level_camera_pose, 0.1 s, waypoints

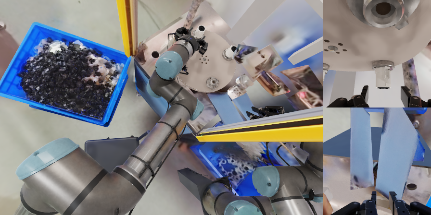R 455 613 119, -21 83 52, -75 21 -63, 25. L 232 602 445, 49 46 73, -83 0 56, 58. Camera 1422, 13 97 20, 99 -13 0
R614653280479583552425521437025 L558650361549546573417500556058

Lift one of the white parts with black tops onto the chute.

L558651362549546573417500556057
